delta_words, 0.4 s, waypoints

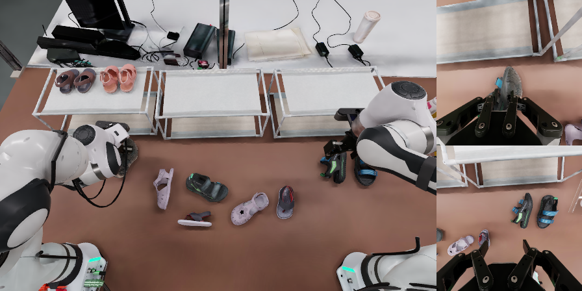R 430 771 347, 0 100 0, 100 0 0, 85. L -433 951 459, -7 95 31, 99 9 -5, 30. Camera 1012, 0 89 46, 100 0 0

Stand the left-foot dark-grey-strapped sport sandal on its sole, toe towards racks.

R right 0 close 1 L left 5 up 5 near 3 tipnear 1 close 25
